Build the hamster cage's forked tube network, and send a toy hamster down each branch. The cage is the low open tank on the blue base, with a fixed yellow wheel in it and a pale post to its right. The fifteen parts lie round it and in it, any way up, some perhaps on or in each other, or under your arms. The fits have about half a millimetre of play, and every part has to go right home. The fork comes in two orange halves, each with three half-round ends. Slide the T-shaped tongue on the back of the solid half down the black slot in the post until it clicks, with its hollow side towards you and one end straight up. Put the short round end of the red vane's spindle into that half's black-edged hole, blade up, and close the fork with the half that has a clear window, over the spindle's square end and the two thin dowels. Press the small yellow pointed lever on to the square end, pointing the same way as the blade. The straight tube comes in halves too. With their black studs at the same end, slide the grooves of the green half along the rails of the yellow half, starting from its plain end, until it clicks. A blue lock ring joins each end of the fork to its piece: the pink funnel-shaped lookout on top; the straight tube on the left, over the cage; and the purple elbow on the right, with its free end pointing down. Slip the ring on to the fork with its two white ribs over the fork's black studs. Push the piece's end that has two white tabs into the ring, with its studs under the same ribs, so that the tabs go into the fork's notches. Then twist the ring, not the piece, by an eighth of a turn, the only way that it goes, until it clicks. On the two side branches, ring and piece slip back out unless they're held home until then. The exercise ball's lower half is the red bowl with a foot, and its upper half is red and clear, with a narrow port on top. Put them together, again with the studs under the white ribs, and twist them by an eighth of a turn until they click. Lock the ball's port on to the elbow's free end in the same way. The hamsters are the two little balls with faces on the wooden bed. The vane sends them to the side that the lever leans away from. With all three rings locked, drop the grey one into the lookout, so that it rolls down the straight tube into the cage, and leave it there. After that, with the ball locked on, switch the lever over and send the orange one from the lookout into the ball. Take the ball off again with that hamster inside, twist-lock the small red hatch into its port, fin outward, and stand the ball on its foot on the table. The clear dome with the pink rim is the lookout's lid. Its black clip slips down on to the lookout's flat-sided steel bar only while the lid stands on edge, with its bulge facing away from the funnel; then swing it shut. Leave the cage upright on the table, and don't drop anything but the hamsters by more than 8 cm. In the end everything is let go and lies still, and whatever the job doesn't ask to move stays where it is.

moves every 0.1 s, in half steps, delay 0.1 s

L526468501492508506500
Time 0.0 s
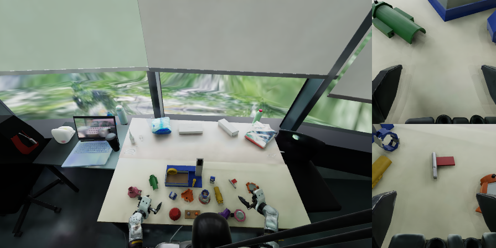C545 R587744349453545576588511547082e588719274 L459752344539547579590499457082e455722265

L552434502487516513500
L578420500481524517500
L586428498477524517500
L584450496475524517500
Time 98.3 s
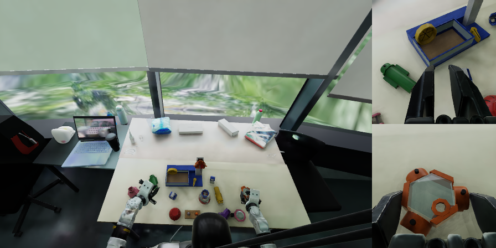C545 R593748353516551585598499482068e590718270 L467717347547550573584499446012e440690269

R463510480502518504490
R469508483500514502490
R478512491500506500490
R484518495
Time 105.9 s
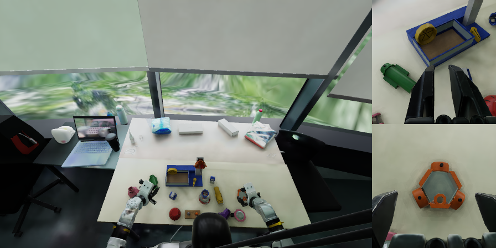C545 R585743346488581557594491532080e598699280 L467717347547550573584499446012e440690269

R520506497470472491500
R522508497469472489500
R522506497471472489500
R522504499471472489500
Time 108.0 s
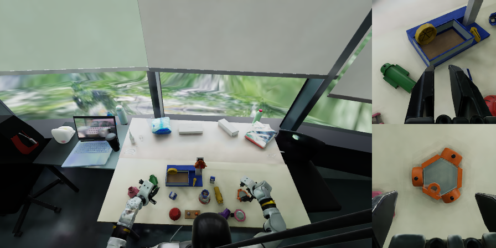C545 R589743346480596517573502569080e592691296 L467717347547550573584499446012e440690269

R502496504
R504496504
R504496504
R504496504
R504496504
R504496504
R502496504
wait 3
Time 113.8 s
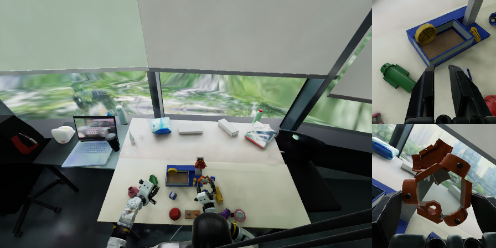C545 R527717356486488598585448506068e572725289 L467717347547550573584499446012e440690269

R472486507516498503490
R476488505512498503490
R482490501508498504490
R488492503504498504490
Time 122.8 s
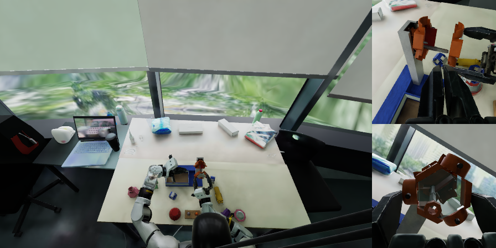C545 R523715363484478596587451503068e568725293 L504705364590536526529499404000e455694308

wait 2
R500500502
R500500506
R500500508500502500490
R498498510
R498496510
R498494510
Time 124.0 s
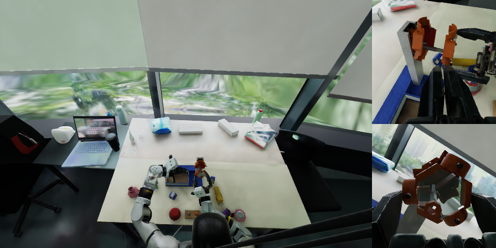C545 R523716365486478597586449501068e567724294 L504705364590536526528500404000e455694307

R499494518
R499494518
R501496512
R500498506
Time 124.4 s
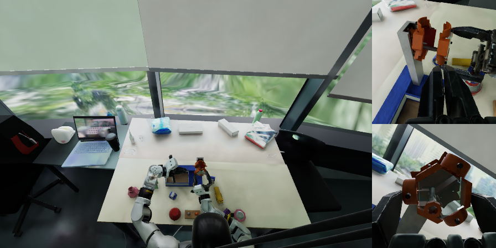C545 R523716368486477596586449501068e566724296 L504705364590536526528500404000e455694307

R500498504
R500498504
R500498504
R500498504
R500498504
hold
R500498506
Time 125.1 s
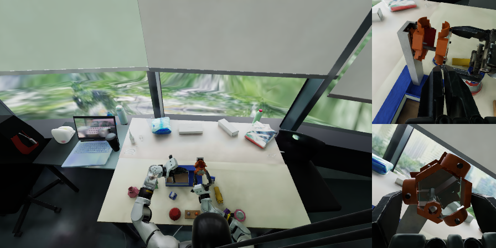C545 R523715368486477596586449501068e566724296 L504705364590536526528500404000e455694307

R498496510
R499494514
R499494514
R498496510
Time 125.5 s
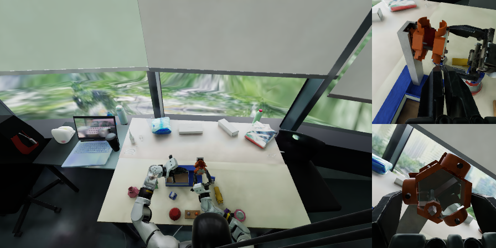C545 R523715370486477596586449500068e566723297 L504705364590536526528500404000e455694307

R498496504
R498496502
R498496502
R498496502
R500496502
R498496502
R498496502
R498496502
R498494502
R498496502
R498496500
R500496500
R498496500
R498496500
R500496502
R500496502
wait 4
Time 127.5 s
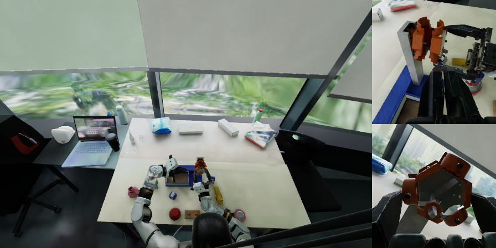C545 R523715370486478596586449501068e565723297 L504705364590536526528500404000e455694307

hold
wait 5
R498500502
R496500504
R496502504
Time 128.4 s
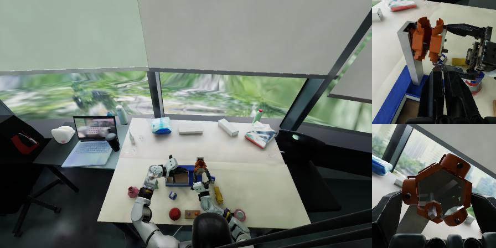C545 R523714371486477596586450501068e565723297 L504705364590536526528500404000e455694307

R498504502
hold
hold
hold
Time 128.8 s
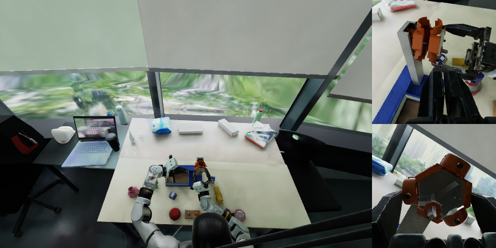C545 R522715371486477596586450501068e565723298 L504705364590536526528500404000e455694307

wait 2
R500500504
R500500508
R500500510
R501500512
R500500508
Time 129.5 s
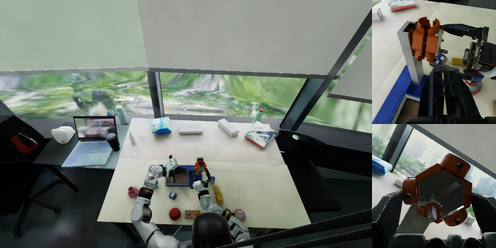C545 R522715372486477596586449501068e564722298 L504705364590536526528500404000e455694307

R500500504
hold
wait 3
R502500504
R502500508
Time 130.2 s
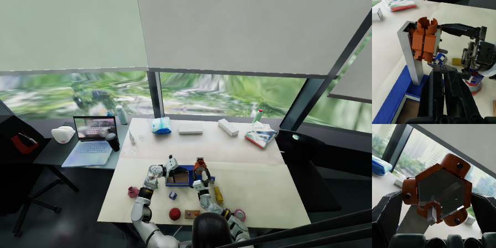C545 R522715373486477596586449501068e564722299 L504705364590536526528500404000e455694307

R502500508
R502500504
hold
hold
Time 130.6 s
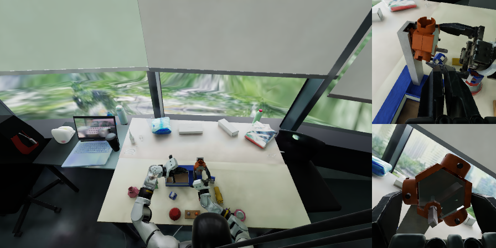C545 R522714374486477596586450501068e564722299 L504705364590536526528500404000e456694308

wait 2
L524506505
R500500498 L546514508502502500500
L559518511
L553520510
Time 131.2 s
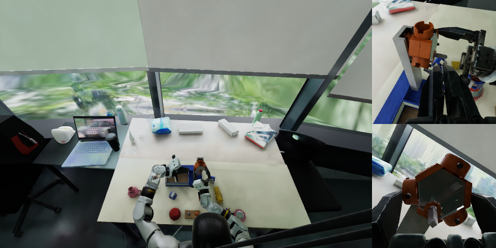C545 R522714374486477596586450501068e564722299 L510705365590535525527501404000e457695309

L538516508
L530514509
L528510509
L525510511500500500500
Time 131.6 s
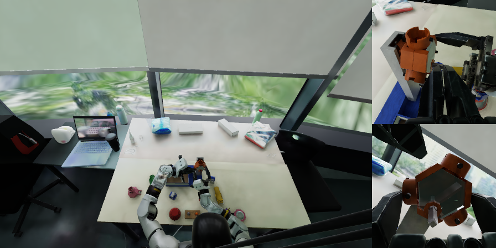C545 R522714374486477596586449501068e564722299 L517708366590535525526501404000e461697311

L516512509
L510508508
L508504508
L511504512
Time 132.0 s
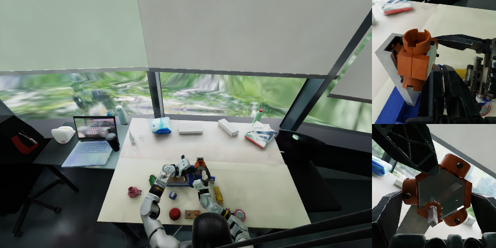C545 R522714374486477596586450501068e564722299 L520709367590535525526501404000e464698313

L511506512
L507504512
L502504510
L502502506
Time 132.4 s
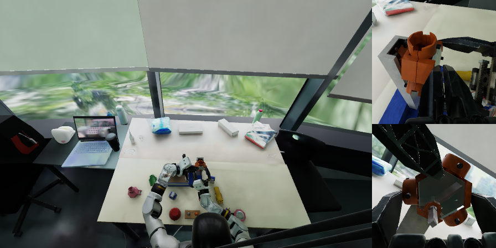C545 R522714374486477596586450501068e564722299 L521709369590535526527501404000e465697314

L502502502
hold
hold
hold
hold
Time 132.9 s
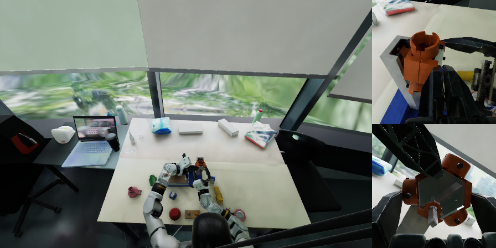C545 R522714374486477596586450501068e564722299 L521710370590535526527501404000e466697315

hold
L502500502
L500500504
hold
hold
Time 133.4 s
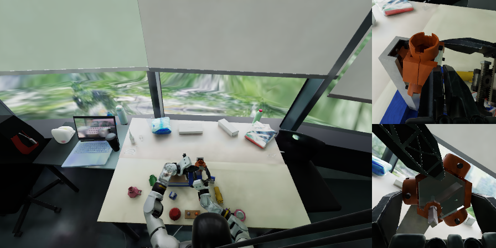C545 R522714374486477596586450501068e564722299 L522710370590535525526501403000e467697315

hold
hold
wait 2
R500500500500500500515
R500500500500500500515
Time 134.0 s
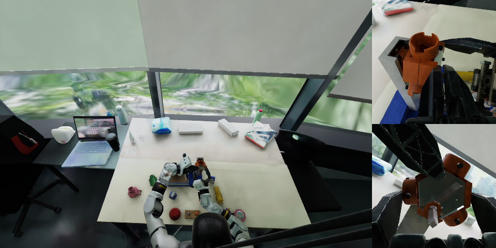C545 R522714374486477596586450501068e564722299 L521710370590535525526501403000e467697315

R500500500500500500512
hold
hold
hold
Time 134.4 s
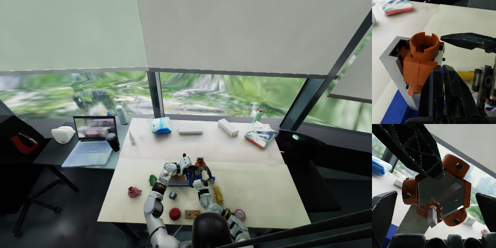C545 R522714374486477596586450501081e564722299 L521710370590535525526501403000e467697315

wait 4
L500500502
hold
hold
L500500498
L500500496
L498500490
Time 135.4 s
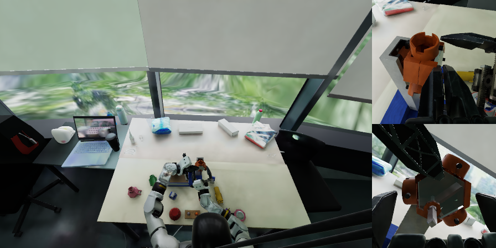C545 R522714374486477596586450501081e564722299 L521710370590535525526501403000e467697315

L495500484
L491496480
L491492476496504496500
L493492476496506496500
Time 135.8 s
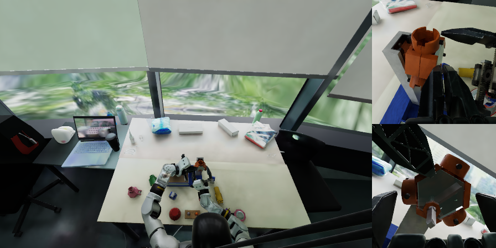C545 R522714374486477596586450501081e564722299 L519710369589536528528503404000e464697313

L493492478498506496500
L495494480498506496500
L493494480498504496500
L495494478496504498500
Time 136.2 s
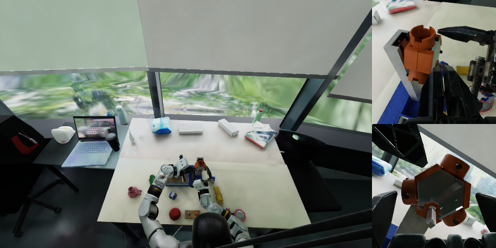C545 R522714374486477596586450501081e564722299 L517709367589536528528503404000e462697312

L499494482496504498500
L503496488498506496500
L504500492498504496500
L502500492
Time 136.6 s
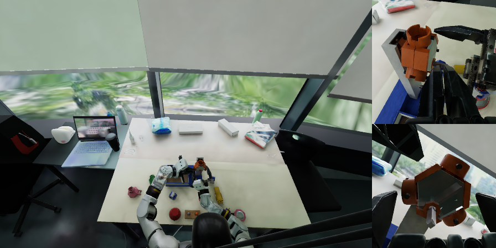C545 R522714374486477596586450501081e564722299 L516708366589536527528503404000e460697311

L502500492
L504498492
L504498492
L504498492
L504498492
L504498492
L504498492
L504500492
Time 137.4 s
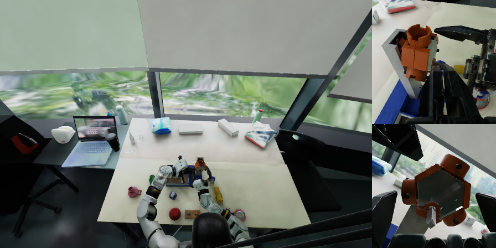C545 R522714374486477596586450501081e564722299 L516708366589536527528502404000e460697311

L502500494
hold
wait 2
R503506478
R506512454
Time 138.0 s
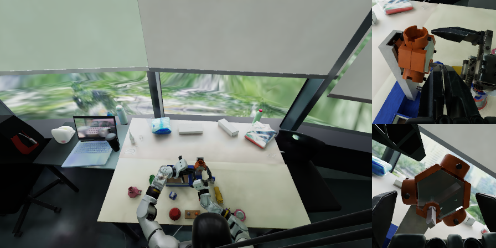C545 R522715373486478596587450501081e564722298 L516708365590535526527502404000e460697311

R509498437490502506464
R513478435483504513464
R519470445473506519478
R526472457467510522495
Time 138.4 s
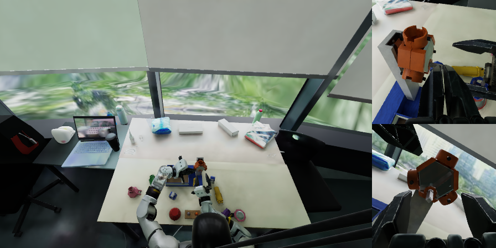C545 R524715363489485598589455503048e567725293 L516708365590535526527501404000e460697311

R529484469463512522500
R527496475461512522500
R529510481461510520500
R529516485461510520500
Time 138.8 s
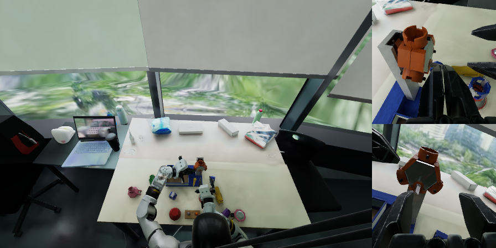C545 R529711358496505600595469505046e563727292 L516708365590535525527501404000e460697311

R527524489459510520500
R526528493459510520500
R524534497461508520500
R522540501461508520500
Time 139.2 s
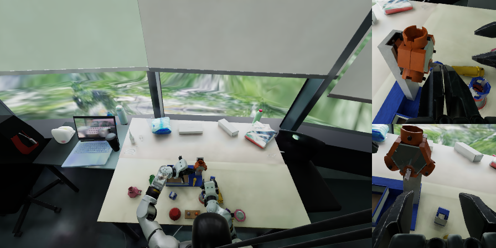C545 R533714356501528596599484504046e554727294 L516708365590535525527501404000e460697311

R518546505461506520500
R512552509459504520500
R513558513459504522500
R515560519461504522500
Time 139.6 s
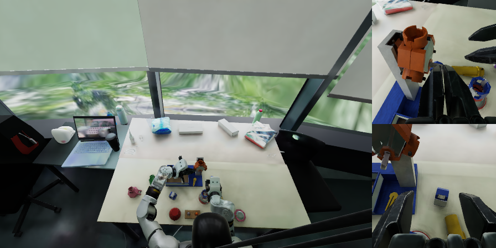C545 R538721358503549587600497499046e550725297 L516708365590535525527501404000e460697311

R517564525463506522500
R515564527465506522500
R505546520477502515500e537490512
R503538518482502511500e543490510
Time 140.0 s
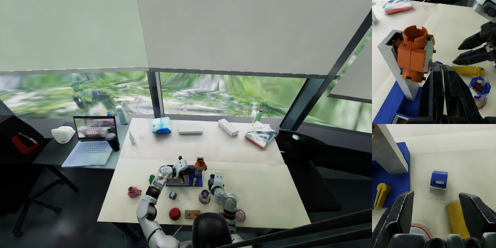C545 R543731362500567574599508492046e553723300 L516708365590535525527501404000e460697311

R493532516486498511500
R487534515486496511500
R491518512492496506500
R495514512494498502500
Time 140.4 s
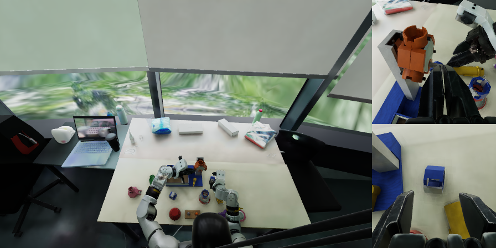C545 R544738365497574568598514489046e558721301 L516708365590535525527501404000e460697311

R499512512496500502500
R501514512496500502500
R500512510496498502500e518490507
R500510510496498500500e518488509
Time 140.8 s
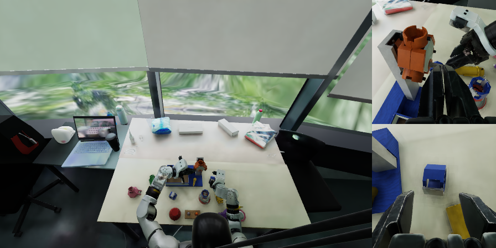C545 R545741366496576565598516487046e559720302 L516708365590535525527501404000e460697311

R494510510494498502500
R488508509496496504500
R492504506
R496500504
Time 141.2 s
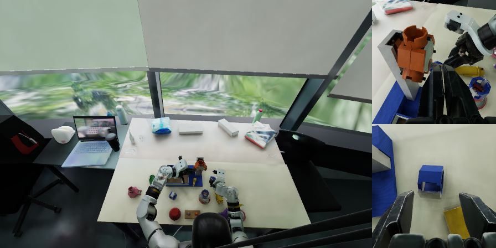C545 R545743368496578562598516486046e561719303 L516708365590535525527501404000e460697311

R496496502
R498496502
R498496502
R496496502
R498494502
R498494502
R498496502
R496496502
R496496502
R498494502
R498496502
R496496502
R498496502
R498494502
R498496502
R496496502
R496494502
R496494502
R498496502
R496496502
R496496502
R496496502
R496494502
R497510514
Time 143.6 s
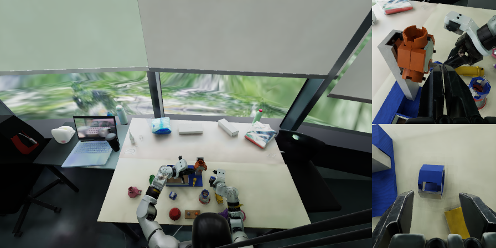C545 R545743368495578562598517487046e562719303 L516708365590535525527501404000e460697311

R495520524
R497526526
R499522520
R501516518
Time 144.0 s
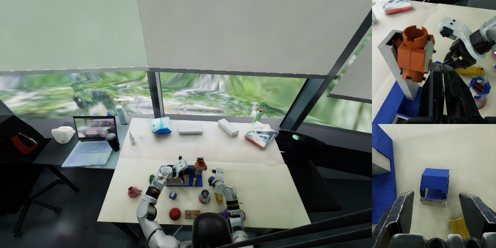C545 R544747371494578562598518487046e562717304 L516708365590535525527501404000e460697311

R501512518
R501510516
R503510514
R503510514
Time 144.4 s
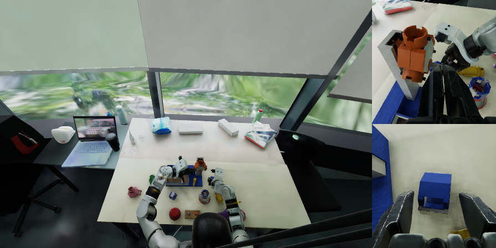C545 R544750373494578562598517487046e561716305 L516708365590535525527501404000e460697311

R503508514
R503504512
R500500508502500498460
R500498506502500498460
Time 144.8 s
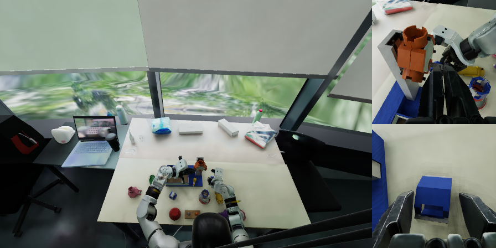C545 R544752374494579562598517487039e561715306 L516708365590535525527501404000e460697311

R500496506502500498469
R498496504502500498472
R498496502502500498472
R498496502502498498472
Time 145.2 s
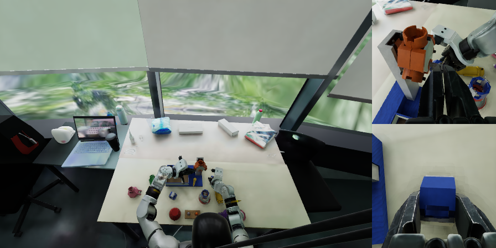C545 R544752375495578562598517486029e561715306 L516708365590535525527501404000e460697311

R496496502
R498496502
R498496502
R498496502
R498496502
R498496502
R498496502
R498496502
R498496502
R500496502
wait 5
R501474484
R502452464502498500490
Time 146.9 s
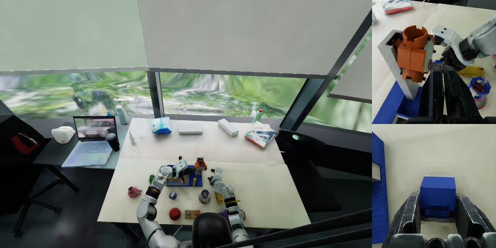C545 R544751374496578562598515487029e561716306 L516708365590535525527501404000e460697311

R500450462
R496452468512484499490
R495456472518472495490
R489458473524464493490
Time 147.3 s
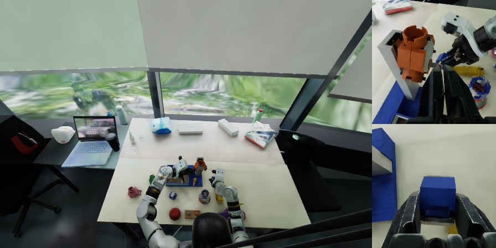C545 R545743369494575566599514493029e564718303 L516708365590535525527501404000e460697311

R483460473524460493490
R481466473524460493490
R483468473524460493490
R485470475524462493490
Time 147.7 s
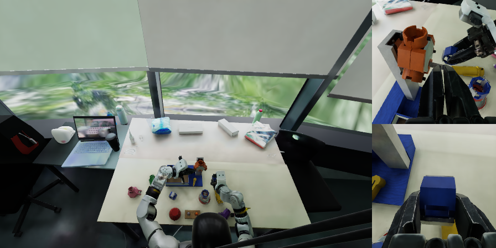C545 R543735365482565574598507518029e571719299 L516708365590535525527501404000e460697311

R489468479526464493490
R489468479526466493490
R491470478526466493490
R491470478526466493490
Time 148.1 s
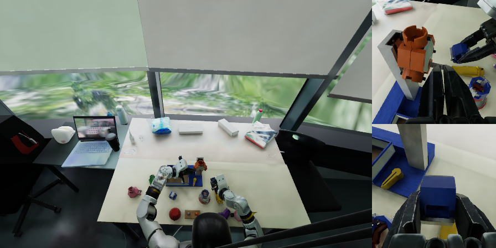C545 R541730360467554577591497541029e580717294 L516708365590535525527501404000e460697311

R495470480526466493490
R493468482528466493490
R495468482528466493490
R495468482528466493490
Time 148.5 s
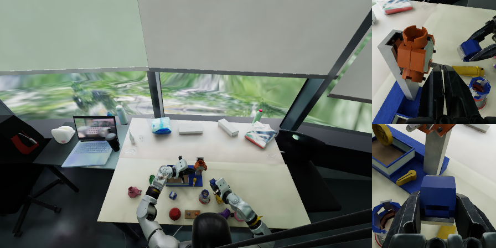C545 R539725356452545575579485559029e587713289 L516708365590535525527501404000e460697311

R497470482528466493490
R497470482528466493490
R499470482528466493490
R501472484528468493490
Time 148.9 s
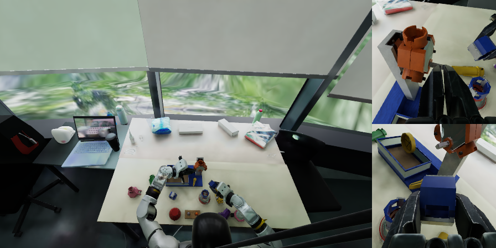C545 R537720351436536568562472573029e592710285 L516708365590535525527501404000e460697311

R503474484528468493490
R503474484528468493490
R505474484530468491490
R505474484530468491490
